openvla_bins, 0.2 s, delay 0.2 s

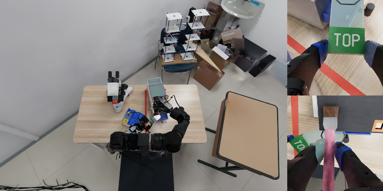R 120 135 1271, 1 46 89, 98 -19 9, 13. L 60 230 1301, 69 -16 71, 57 72 -40, 46. Camera 1354, -2 -47 -88

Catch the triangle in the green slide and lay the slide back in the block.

130 136 123 128 128 128 0 128 128 128 128 128 128 1
